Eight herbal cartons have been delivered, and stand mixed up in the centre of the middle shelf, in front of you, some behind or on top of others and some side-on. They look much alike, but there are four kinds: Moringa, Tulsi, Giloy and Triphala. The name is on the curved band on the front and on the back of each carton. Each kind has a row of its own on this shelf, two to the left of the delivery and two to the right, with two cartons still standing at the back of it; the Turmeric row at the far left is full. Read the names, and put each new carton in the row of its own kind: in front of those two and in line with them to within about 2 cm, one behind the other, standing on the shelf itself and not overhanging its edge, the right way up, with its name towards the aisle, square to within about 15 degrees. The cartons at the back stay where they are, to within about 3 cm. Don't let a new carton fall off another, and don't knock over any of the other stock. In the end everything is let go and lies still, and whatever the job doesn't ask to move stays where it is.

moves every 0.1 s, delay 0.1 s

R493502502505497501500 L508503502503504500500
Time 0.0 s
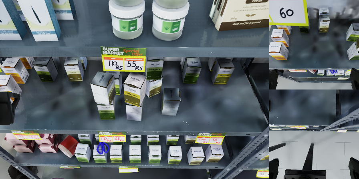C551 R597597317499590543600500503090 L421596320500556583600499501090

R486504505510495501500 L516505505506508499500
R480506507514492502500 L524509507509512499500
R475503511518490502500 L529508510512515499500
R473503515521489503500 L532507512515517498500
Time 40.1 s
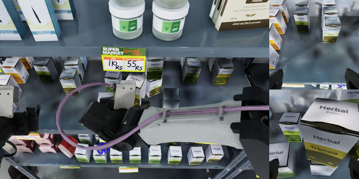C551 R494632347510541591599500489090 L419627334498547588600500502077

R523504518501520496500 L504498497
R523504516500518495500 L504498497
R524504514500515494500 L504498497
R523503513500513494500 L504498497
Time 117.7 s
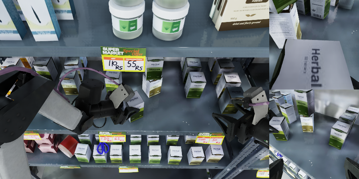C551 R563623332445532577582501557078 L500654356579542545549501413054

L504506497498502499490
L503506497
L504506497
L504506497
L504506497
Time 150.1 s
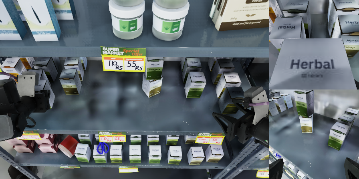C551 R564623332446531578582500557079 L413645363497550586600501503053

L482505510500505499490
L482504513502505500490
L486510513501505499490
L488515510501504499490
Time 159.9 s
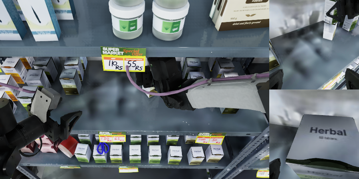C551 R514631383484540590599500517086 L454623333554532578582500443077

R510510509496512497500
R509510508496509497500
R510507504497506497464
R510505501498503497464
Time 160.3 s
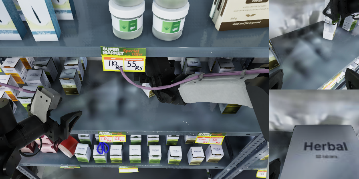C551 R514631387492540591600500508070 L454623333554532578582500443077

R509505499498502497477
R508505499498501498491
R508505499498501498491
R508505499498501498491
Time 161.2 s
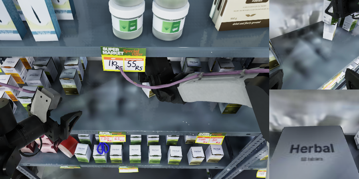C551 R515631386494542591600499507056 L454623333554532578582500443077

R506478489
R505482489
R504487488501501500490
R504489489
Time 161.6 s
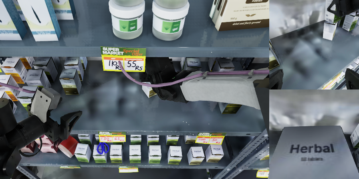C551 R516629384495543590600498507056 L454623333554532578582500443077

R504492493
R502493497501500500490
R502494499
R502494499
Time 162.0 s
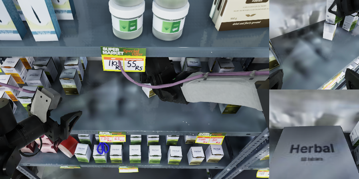C551 R516629383495543590600497507056 L454623333554532578582500443077

R501494498
R502494499
R502494499
R502494499
R502494499
R502494499
R501494498
R501494499
R501493499
R501492499
R501492499
R501492500
R500491500
R500491500
R501491500
R500491500
R500491500
R500491500
R500491500
R501491500
R500492500
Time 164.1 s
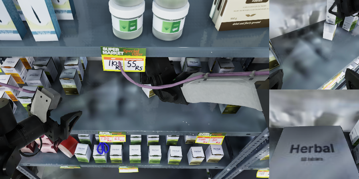C551 R516629383495543590600497507056 L454623333554532578582500443077

R500493500
R500495500
R500496500
R500496500
R507489495504500501490
R514482490508500502490
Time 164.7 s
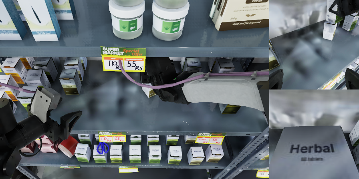C551 R517628382495542590600498507056 L454623333554532578582500443077

R520480484510500502490
R522480484511501502490
R525483482509502502490
R527488479506502501490
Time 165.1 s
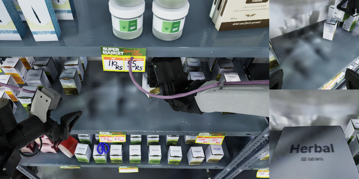C551 R525624375494536593600498507056 L454623333554532578582500443077

R528500478501502501490
R527511478496501501490
R524518481494500501490
R528525484494500502490
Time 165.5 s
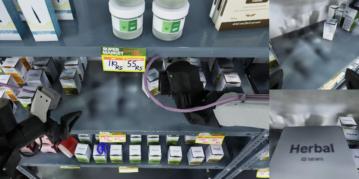C551 R534626367495537593600498506056 L454623333554532578582500443077

R530529485495500502490
R529527487497500503490
R526525492499500503490
R523524496500500503490
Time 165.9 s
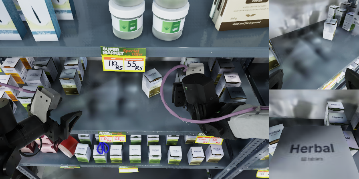C551 R544635363498542591600497504056 L454623333554532578582500443077

R524525499501500502490
R518520500
R517523502501499501490
R517527504500498500490
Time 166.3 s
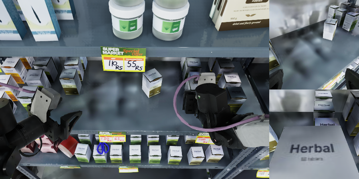C551 R554642362500542591600499500056 L454623333554532578582500443077

R517530504
R513530503499498500490
R506525504
R500518505502497502490
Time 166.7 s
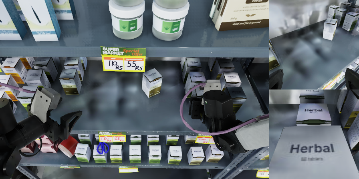C551 R560651362502544590600497499056 L454623333554532578582500443077

R499516504502497502490
R497514503502498501490
R497514503
R498514501
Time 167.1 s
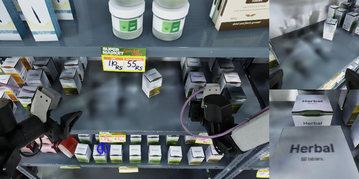C551 R560655363501542591600498500056 L454623333554532578582500443077

R499513500
R499513500
R499514500
R498510500
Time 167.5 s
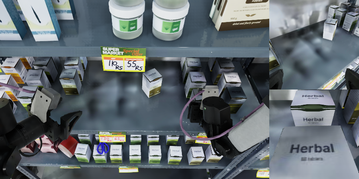C551 R559656363501541591600499500056 L454623333554532578582500443077

R498508500
R499508499
R500508500
R500508500
R499508499
R499508499
R499508499
R499508500
R499508499
R499508499
R499508500
R500508500
R499508500
R499508499
R499508499
R499508499
R499508500
R499508500
R499508500
R499508499
R499508499
R499508500
R499508500
R499508499
R499508499
R499508499
R499508499498499500524
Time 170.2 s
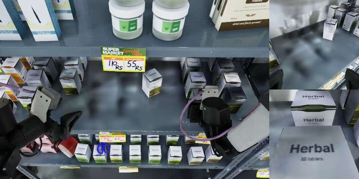C551 R559656363501540591600499500056 L454623333554532578582500443077

R499508499498499500524
R499508499498499500517
R499509499
R499509499497499499500
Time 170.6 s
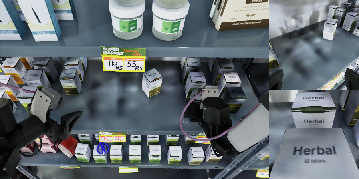C551 R559656364501540592600500500078 L454623333554532578582500443077

R499508499497499499500
R499506492495499499500 L505501506499498501508
R499504486492499500500 L510501513498497501508
R500502481491500500500 L519502520497495502505
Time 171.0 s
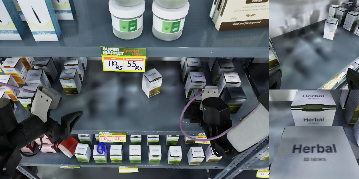C551 R560655363501541591600499499078 L457625334554535576582499442084

R501502478490500500500 L522499525498493502500
R501507476488500499500 L526499530499489503500
R503511476486501498500 L528499534500485503500
R503509477486501498500 L532500537500482502500
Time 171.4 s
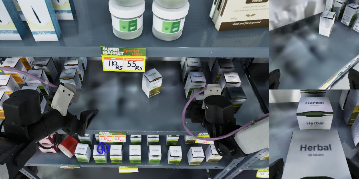C551 R559651359499544590600501500078 L467629339552544573582499443085

R502506479487502498500 L534501538501479501500
R502505477487500499500 L536501539503475499500
R501504475487498499500 L539499539505473497500
R509501471487496498500 L540500538506472496500
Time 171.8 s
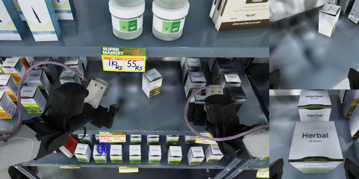C551 R559649354500551586600500500078 L483636348539552576589502454085

R516499468487494497500 L539501537507471495500
R525496465488492497500 L540503536508471494500
R533496463489491496500 L541507535508471494500
R535495461491489496500 L540513532509471496500
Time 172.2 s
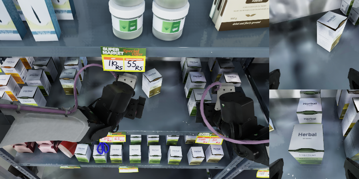C551 R566640348496551586600503503078 L500641359521548585597503474085

R533494461492488496500 L537518528509472498500
R529491463494487496500 L531519524509474499500
R524488466496487496500 L526519520509476500500
R515491470496488497500 L517516516508479501500
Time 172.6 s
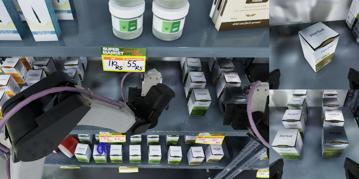C551 R583628339496545589600500505078 L518647370502539592600500498085

R507492475496488499500 L513515512508483501500
R500496480496489500500 L506512507506486502500
R498499484496491501500 L503511505505489503500
R494502489496492502500 L498509502502492503500
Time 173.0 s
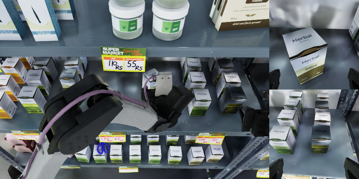C551 R588626334493546589600498508078 L523648374492533594600498509085

R492501493497493502500 L495508499501495504500
R491500496498494502500 L493509496500496504500
R492498497499495501500 L493510496499497504500
R494497497499497501500 L494510496499498504500
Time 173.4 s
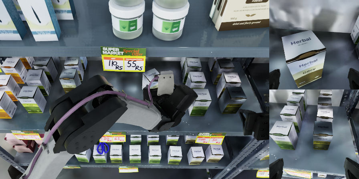C551 R587627333490547588599499511078 L523648375490532594599498511085

R495497497499497501500 L495510496499498504500
R496498498499497501500 L495510496499498504500
R496498498 L495510496499498504500
R495497498499497501500 L495510496499498504500
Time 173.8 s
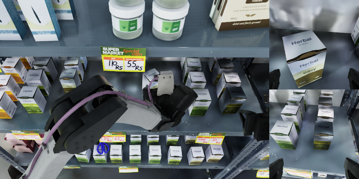C551 R587627333490547588599499512078 L523648375490532594599498511085

R496497498 L495510496499498504500
R496497498 L495510496499498504500
R496497498 L496510496499499504500
R496497498 L497508497499499503500
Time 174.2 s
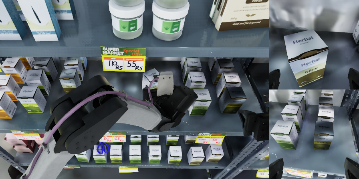C551 R587627333490547588599499512078 L522649374488532594599500513085

R496497498 L498505498
R496498499 L498503498
R497500499 L498502499
R497500499 L499502499
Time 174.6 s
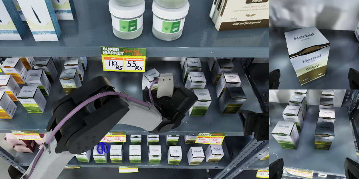C551 R586626333489547588599499513078 L522650374487532594599501513085

R497500499 L499502499
R497499499 L499502499
R497500499 L499502499
R497499499 L499502499
R497499499 L499502499
R498499499 L499502499
R498499499 L499502499
R497500499 L499502499
R497499499 L497504503500496502500
R497500499 L494506508500491502500
R497500499 L492505512500486502500
R498500499 L489502515500484501500
R498499499 L486500515500482501500
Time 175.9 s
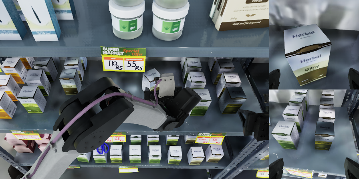C551 R586626333489547588599499513078 L523651376479531593598501522085

R498500499 L484501515500482502500
R497499499 L480503515499482503500
R497500499 L477505514499483504500
R497500499 L477505512498485504500
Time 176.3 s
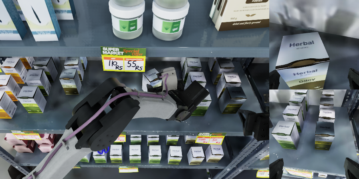C551 R586626333489547588599499513078 L521651382464531588592499538085

R498500499 L478504511498487504500
R498499499 L480503509498489504500
R498499499 L481502508499490504500
R497500499 L482502507499492505500
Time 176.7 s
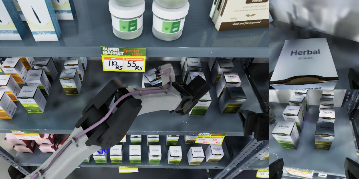C551 R586626333489547588599499513078 L519652385456531584589499546085

R497500499 L483501507499493505500
R497500499 L488499504498496503464
R498500499 L493497501498498501464
R498500499 L494496500498499501476
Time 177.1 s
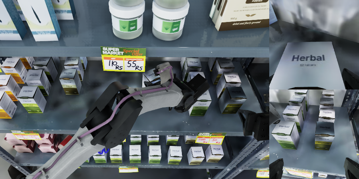C551 R586626333489547588599499513078 L517652386453531582587500550055

R498499499 L495497501499500501491
R498499499 L495497501499500501492
R498499499 L495497501499500501492
R498499499 L494497501
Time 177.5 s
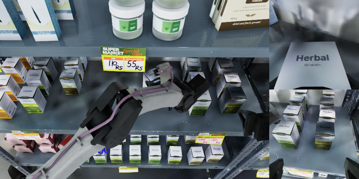C551 R586626333489547588599499513078 L517652386452530583587500550054

R498499499 L495486500499500500490
R498499499 L496475499499500498490
L496473494499500499490
L495471491
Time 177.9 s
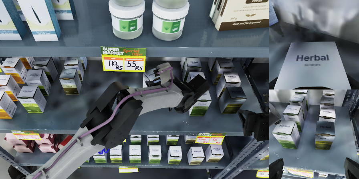C551 R586626332488547587599499513078 L517652385452531582587502550054

L495470491
L496471490500500499490
L497473491
L497478494
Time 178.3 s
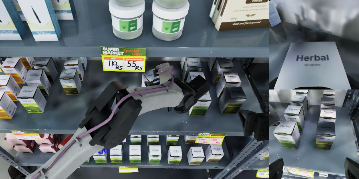C551 R586626332488547587599500514078 L517650383452531582587502550054

L496482498
L497484502500499498490
L497482502
L498481503
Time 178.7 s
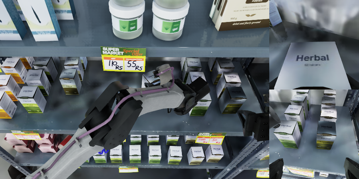C551 R586626332487547587599500514078 L516651382452531582587503550054

L497483503
L498483503
L498484503
L497484503
L498484503
L498484503
L498484503
L498484503
L498484503
L498484503
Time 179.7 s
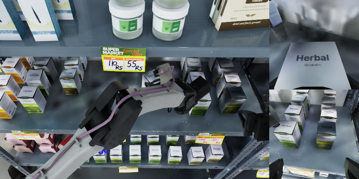C551 R586626332487547587599500514078 L516650382452532582586503550054

L498485502
L499486502
L499487501
L499487501
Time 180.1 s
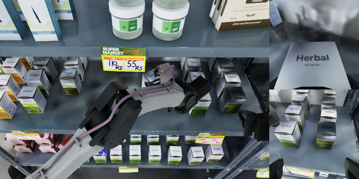C551 R586626332487547587599500514078 L516650382451532581586504550054

L500487501
L500487501
L500487501
L500487501
L500487502
L500488502
L500489502
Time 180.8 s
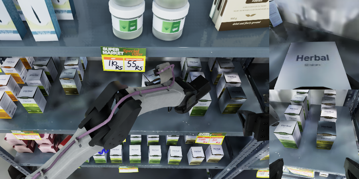C551 R586626332487548587599500514078 L516649382452532581586503550054

L500490501
L500490501
L499491501
L499491501
L497486499502501498490
L495481496503502497490
L489482491503503497490
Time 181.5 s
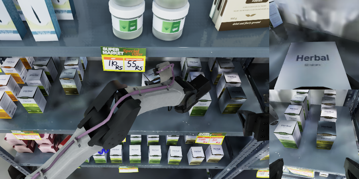C551 R586626332487548587599500514078 L515646381452532582587502550054

L487484490503504497490
L483490489502505498490
L480494490501506498490
L473495492500506497490
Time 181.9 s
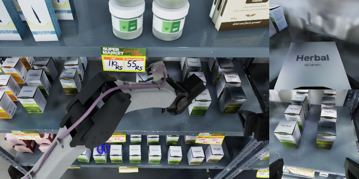C551 R586626332487548587599500514078 L509643377455532584588502547054

L469493494501507497490
L464490497502507496490
L463490499503507496490
L477491501503507496490
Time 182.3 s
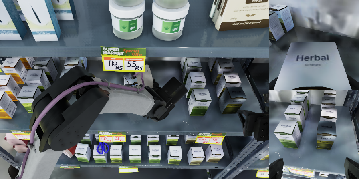C551 R586626332487548587599500514078 L493642372460533585591503542054

L478492502503508497490
L475494501503509497490
L474496499502508498490
L471493501503508498490
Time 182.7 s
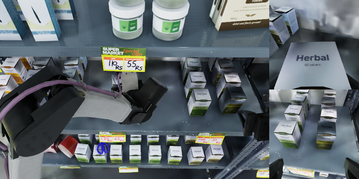C551 R586626332487548587599500514078 L484641370464534587593503537054

L471492501504510497490
L468493498504511497490
L466493499504512498490
L469492500505513497490
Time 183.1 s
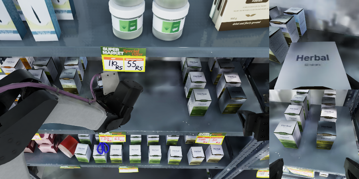C551 R586626332487548587599500514078 L469641368470534589595503531054

L469492499505515497490
L483492501505513497490
L483491501505513498490
L481492500506514498490
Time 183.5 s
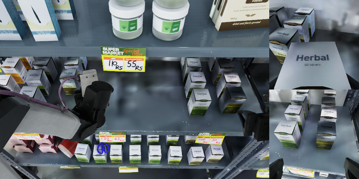C551 R586626332487548587599500514078 L459641367477534591597502524054

L473495496505516498490
L467495497506515499490
L471494499507517499490
L484492500507517499490
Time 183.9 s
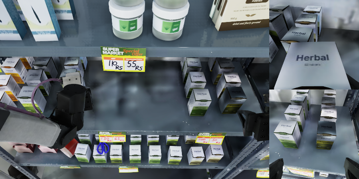C551 R586626332487548587599500514078 L445643364482536592598501518054

L488496501506517499490
L488499502506518500490
L489504503505517500490
L489509503505515500490
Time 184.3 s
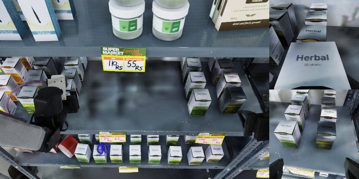C551 R586626332487548587599500514078 L434645364489536592599501511054

L502506503505514500490
L510506501506512500490
L513504501507510500490
L510503501507508500490
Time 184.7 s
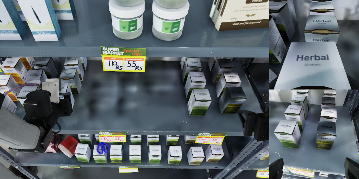C551 R586626332487548587599500514078 L433651365497538592600500504054

L507502500507506500490
L506502499506505500490
L505505497505504501490
L504505496504504501490
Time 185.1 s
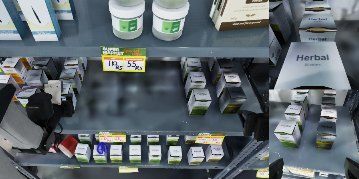C551 R586626332487548587599500514078 L434652366498535594600500502054

L504508495503504500490
L504511494501504500490
L504510493500504500490
L504509493499503500490
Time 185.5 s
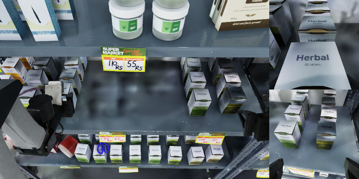C551 R586626332487547587599500514078 L434652367498531595600500502054

L504508494
L504508494
L504508494
L504508494
L503508494
L503508494
L504507495
